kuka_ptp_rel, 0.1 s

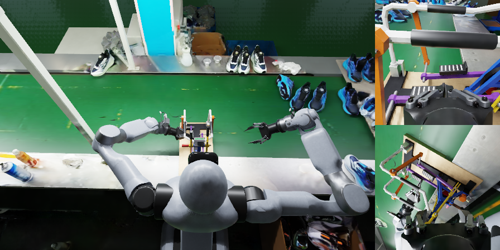R joints 97 5 -118 102 -131 -16 80, 370 -261 349, 5 72 -69, -85 -34 -40, 65. L joints 150 47 -80 -78 -76 -16 43, 500 38 101, 1 -86 -50, -100 -5 8, 5. Camera -192 33 1330, 54 2 -84, 3 -100 -1

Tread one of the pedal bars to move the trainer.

R: GRIP(63.8)
L: PTP_REL {A1 0.00, A2 0.25, A3 -0.17, A4 0.65, A5 -0.88, A6 0.69, A7 1.19}
L: GRIP(0.0)
